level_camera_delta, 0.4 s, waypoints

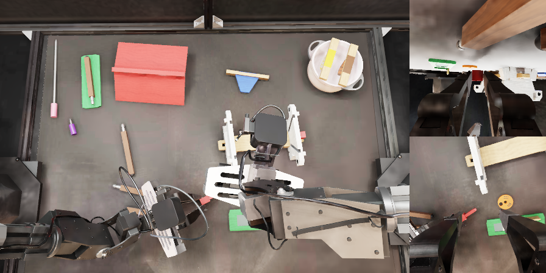R 56 560 43, -13 95 28, 98 16 -11, 46. L -20 674 -7, 80 52 30, -38 5 92, 13. Camera 705, -1 98 20, 100 1 0

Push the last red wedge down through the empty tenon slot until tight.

R510506509514465498499 L522476499466487491487
